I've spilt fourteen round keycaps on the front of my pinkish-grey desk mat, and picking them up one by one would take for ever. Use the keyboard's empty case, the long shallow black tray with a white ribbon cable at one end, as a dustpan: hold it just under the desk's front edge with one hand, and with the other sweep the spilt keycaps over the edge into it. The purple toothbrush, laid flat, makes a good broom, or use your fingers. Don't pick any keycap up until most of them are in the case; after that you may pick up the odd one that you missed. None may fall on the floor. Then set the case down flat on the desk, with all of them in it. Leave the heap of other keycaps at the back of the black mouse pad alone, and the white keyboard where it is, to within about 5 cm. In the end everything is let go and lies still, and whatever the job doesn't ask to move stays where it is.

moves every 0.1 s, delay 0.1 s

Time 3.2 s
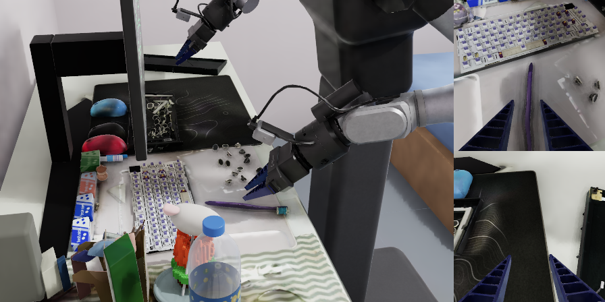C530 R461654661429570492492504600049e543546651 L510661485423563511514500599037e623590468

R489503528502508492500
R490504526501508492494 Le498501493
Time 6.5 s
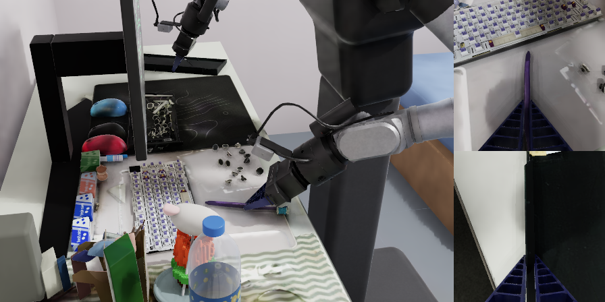C530 R456669682451587511522499598012e520558641 L510670486424563514519500598009e619592461

R501490500 L500491500
R503480500 L500482500
R501474501 L499477501
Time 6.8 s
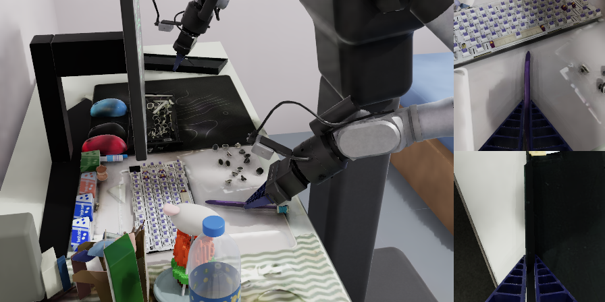C530 R458666682452587511522500598012e520554642 L510667485424564514519500598009e619592461

R501474502 L499477501
R500484501 L500486501
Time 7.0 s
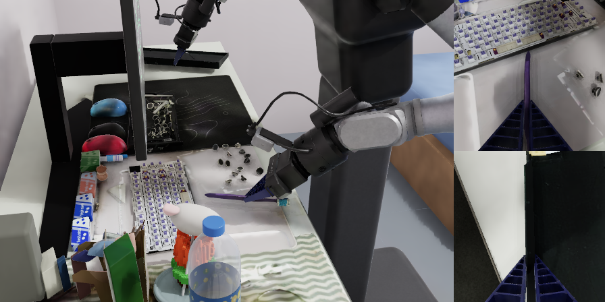C530 R458661682452587511522500598012e521549643 L510663485424564514519500598009e620590460

R498493501 L500495501
R497498499
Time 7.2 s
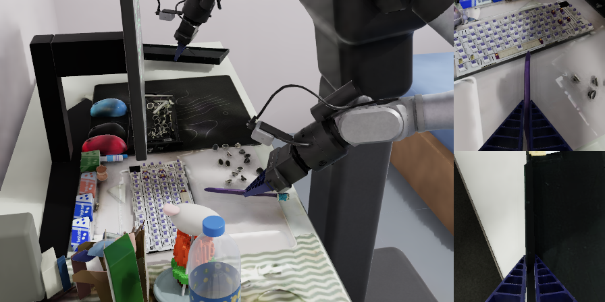C530 R459660682452587511522500598012e522547644 L510662486424563514519500598009e621590460

R497498501
R498498502
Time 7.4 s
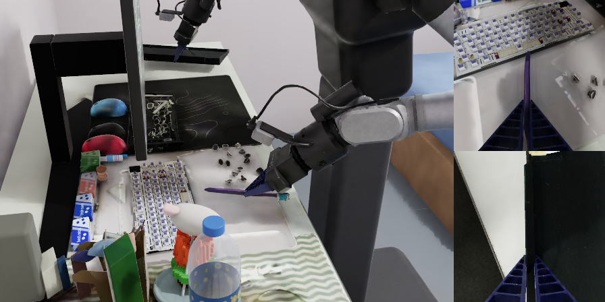C530 R458660682452587511522500598012e522547644 L510662486424563514519500598009e621590460

R498498502
R498497502
R498497502
R498497502
R498497503
R498497503
R498498502
R498498502
R513498499501493501490 L496500506500505500493
R528499495500487500490 L491500513500510500493
